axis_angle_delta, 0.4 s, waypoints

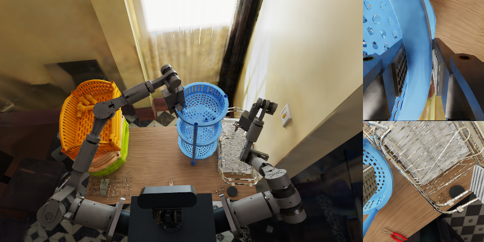R 452 -409 342, -2 2 -100, -69 -72 0, 81. L 487 -27 560, 3 -11 -99, -37 92 -11, 20. Camera -111 -48 1464, 52 1 -86, -3 -100 -3

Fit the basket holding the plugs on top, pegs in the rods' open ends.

right position: 0.0 0.0 0.0
left position: 0.0 0.0 -0.3; rotation: 0.11 0.52 0.84 0.1; gripper: 0.0
